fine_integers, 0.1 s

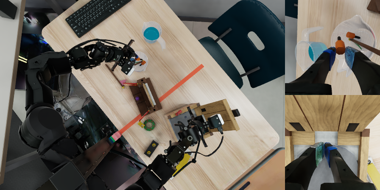R 412 -174 171, 47 -12 -88, -25 -97 0, 0. L 366 215 137, 55 -36 -75, -83 -14 -54, 15. Camera 251 21 1074, 4 5 -100, 78 -62 0
41183,-17373,17117,29561,-3749,7587,0,36571,21465,13685,-20235,19631,-10387,1452

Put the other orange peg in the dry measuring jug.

41196,-17379,17124,29558,-3747,7587,0,36599,21739,12805,-20629,19810,-10188,0
